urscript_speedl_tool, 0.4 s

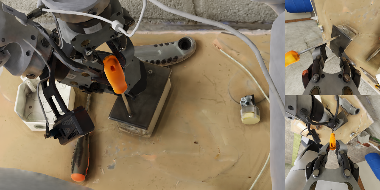R -158 758 422, 1 100 1, 86 -1 52, 19. L -149 910 454, 77 63 -8, -63 78 7, 36. Camera 979, -13 89 43, 99 14 0

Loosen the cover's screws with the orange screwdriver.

speedl(in_tool([0.000, -0.006, 0.002, 0.00, 0.01, -0.51]), a=5) # right
rq_move(255) # right
speedl(in_tool([0.000, 0.000, 0.000, 0.00, 0.00, 0.00]), a=5) # left
rq_move(175) # left
